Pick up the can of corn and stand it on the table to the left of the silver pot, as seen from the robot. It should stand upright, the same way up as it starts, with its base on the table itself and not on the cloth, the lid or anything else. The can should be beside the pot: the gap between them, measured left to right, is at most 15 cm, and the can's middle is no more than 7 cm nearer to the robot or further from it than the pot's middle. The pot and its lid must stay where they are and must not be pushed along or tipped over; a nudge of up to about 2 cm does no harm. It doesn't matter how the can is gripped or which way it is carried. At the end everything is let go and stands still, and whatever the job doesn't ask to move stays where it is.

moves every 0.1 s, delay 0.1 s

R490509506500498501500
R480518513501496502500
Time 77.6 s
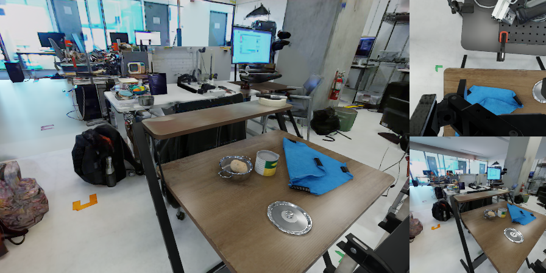C526 R614481343521596483420507441086e631391241

R470527519501494503500
R465532521501493504500
R464534522501493504500
R464534522501493504500
R465532523501493504500
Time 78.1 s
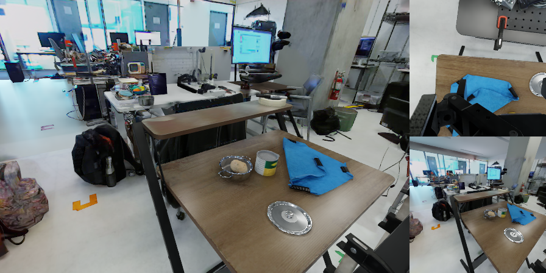C526 R604491349520597487424507436086e628391248

R465532523501493505500
R465531523500493505500
R465532523500493505500
R465532524501493505500
R465533524501493505500
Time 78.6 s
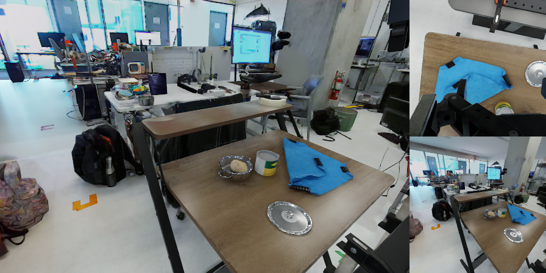C526 R592503356517598490429505430086e622393258

R466534523501492505500
R466534523501492505500
R466534523501492505500
R466535523501493505500
R466535523500493505500
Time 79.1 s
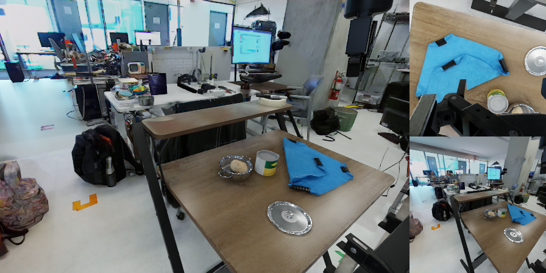C526 R581516364514599493435504424086e615397269

R466536523500493504500
R467536523501493504500
R467537523501493505500
R467538522501492505500
R468539521501492505500
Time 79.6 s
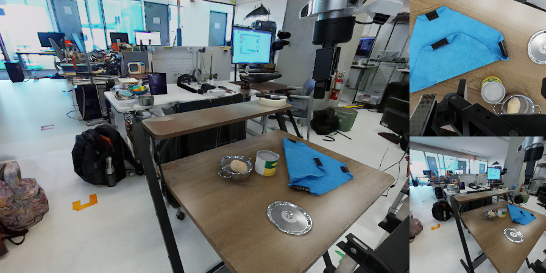C526 R569529370511599496442503419086e608404280

R469539521501493505500
R469540521501493505500
R471541520501493505500
R472542520501493505500
R474540519501493505500
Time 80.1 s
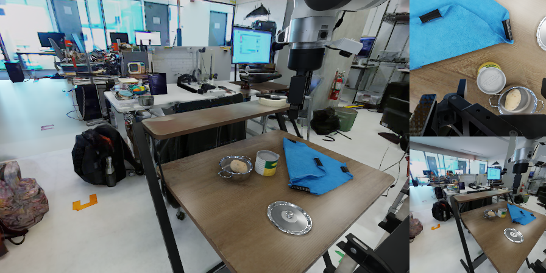C526 R560544376507600498449502414086e602412289

R480530515500494504500
R484526513500495504500
R487522510500496504500
R489520509501496504500
R491518507501497504500
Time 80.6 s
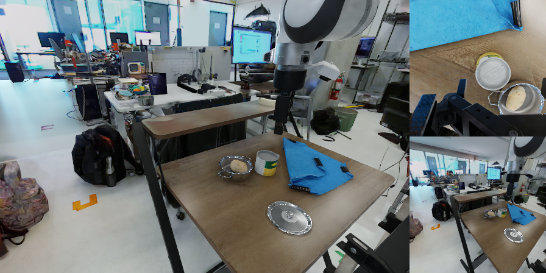C526 R554555380505600499454502411086e598421296

R493516506500497504500
R494513505500498504500
R494511505500498504500
R494510505500498503500
R494509504500498503500
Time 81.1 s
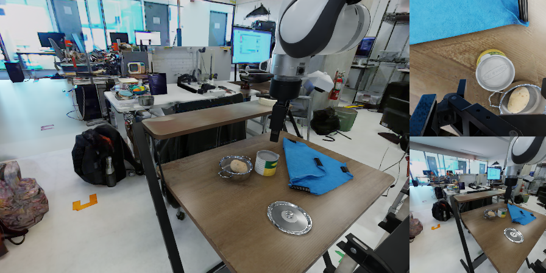C526 R552561381503600500456501410086e597424298

R494509504500498503500
R495506504500498503500
R496504503500499503500
R497502503500499503500
R497500502
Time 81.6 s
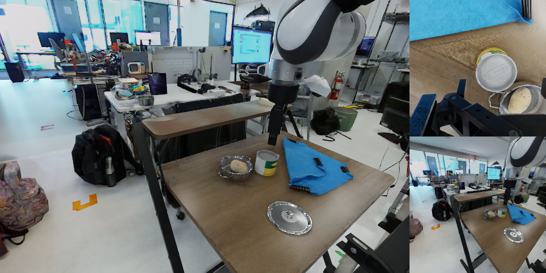C526 R551563382503600500458501409086e597426300

R497500502
R497500502
R498500501
hold
hold
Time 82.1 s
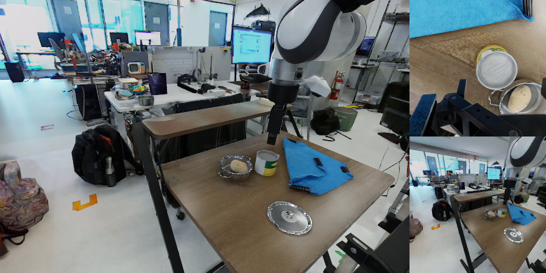C526 R551563382501600500458501409086e597426300

hold
hold
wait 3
R499515502
R497530504
R496538505
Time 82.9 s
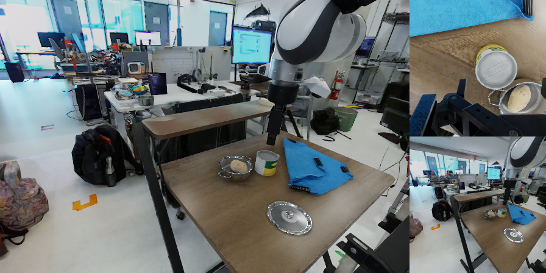C526 R551565382500600500458500409086e597427301

R497546504
R498549503
R498546503
R499536503
R499526504
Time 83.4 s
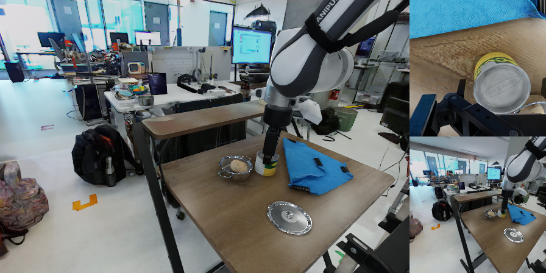C526 R550581382500600499458499409086e595437306

R499514504
R499505504
R500500504
R500499503
R501499502
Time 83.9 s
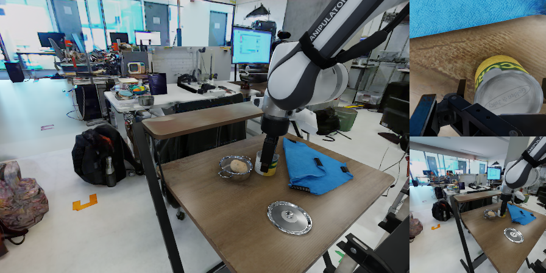C526 R550586382499600500458500409086e594442307

hold
R502500500500500499460
R502500500500500499460
R502500500500500499460
R502500500500500499460
